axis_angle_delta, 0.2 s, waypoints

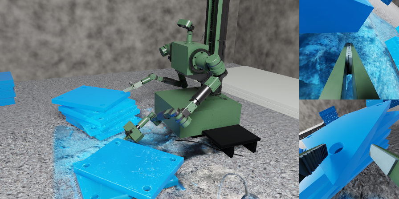R 397 -394 245, 93 1 -37, -11 -94 -31, 86. L 572 149 49, 78 4 -63, 32 -89 33, 0. Camera 938 1742 965, -32 -88 -34, -94 34 0

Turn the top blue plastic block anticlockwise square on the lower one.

right position: 0.0 0.0 0.0; gripper: 8.6
left position: 0.8 0.7 0.1; rotation: 0.18 -0.93 0.31 0.4
